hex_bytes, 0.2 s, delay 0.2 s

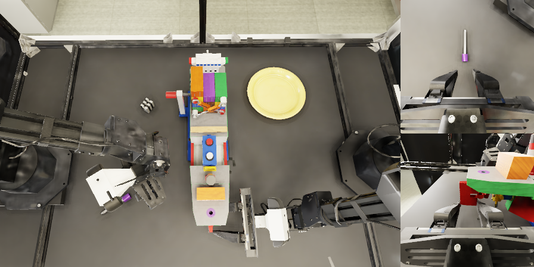R 27 624 -18, -99 9 -5, -5 -5 100, 36. L -171 627 63, -44 87 -25, -55 -4 83, 33. Camera 684, -1 95 32, 100 1 0

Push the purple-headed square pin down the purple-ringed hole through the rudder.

8018197FC7EB7F07F5FFF8008008008008008007E5
